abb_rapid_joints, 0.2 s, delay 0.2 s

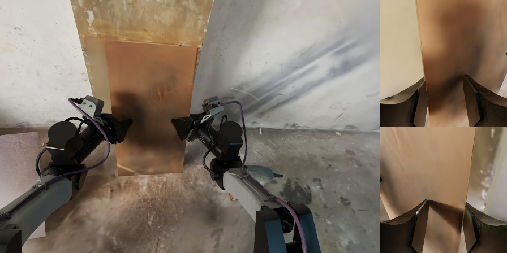R joints 4 89 48 43 -30 12, 452 -111 247, 83 56 4, 55 -81 -18, 46. L joints -9 91 49 44 26 -11, 452 73 250, 81 -58 5, -58 -79 18, 45. Camera 3 0 784, 60 -20 -78, -13 -98 15
T_ROB_R: MoveAbsJ [3.6,88.7,48.5,42.8,-30.3,12.1], vmax, fine, tool0;
T_ROB_R: g_MoveTo 45.9;
T_ROB_L: MoveAbsJ [-9.2,90.7,49.3,44.5,26.3,-11.4], vmax, fine, tool0;
T_ROB_L: g_MoveTo 45.5;

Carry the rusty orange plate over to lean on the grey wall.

T_ROB_R: MoveAbsJ [3.8,85.6,50.6,40.8,-29.7,11.5], vmax, fine, tool0;
T_ROB_R: g_MoveTo 0.0;
T_ROB_L: MoveAbsJ [-9.6,88.1,51.2,43.3,25.5,-11.8], vmax, fine, tool0;
T_ROB_L: g_MoveTo 0.0;
